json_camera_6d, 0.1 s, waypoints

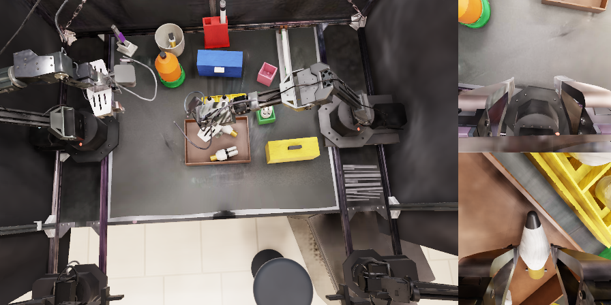R -14 -92 1027, 27 8 96, 61 -78 -11, 34. L -320 -151 810, 15 15 98, 21 96 -18, 47. Camera 1020, 0 -19 -98
{"right": {"position": [-0.014, -0.092, 1.027], "rotation": [-0.743, -0.617, 0.261, 0.612, -0.783, -0.110], "gripper": 0.034}, "left": {"position": [-0.320, -0.151, 0.810], "rotation": [0.967, -0.229, -0.112, 0.206, 0.961, -0.184], "gripper": 0.047}}

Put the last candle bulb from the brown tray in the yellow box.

{"right": {"position": [-0.024, -0.102, 0.978], "rotation": [-0.742, -0.614, 0.270, 0.607, -0.786, -0.120], "gripper": 0.000}, "left": {"position": [-0.319, -0.151, 0.810], "rotation": [0.967, -0.228, -0.114, 0.206, 0.962, -0.180], "gripper": 0.046}}
